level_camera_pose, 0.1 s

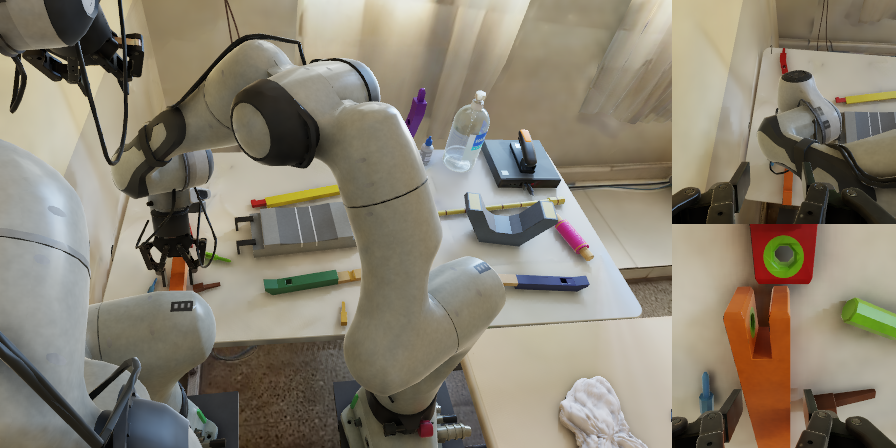R -292 904 625, 7 87 -49, 99 0 14, 54. L -299 391 597, -9 90 42, 98 0 21, 48. Camera 922, 5 74 67, 100 -7 0
R427726406507587451599500514054 L425598399491590542598500521048

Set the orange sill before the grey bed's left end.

R427725406507587451599500514054
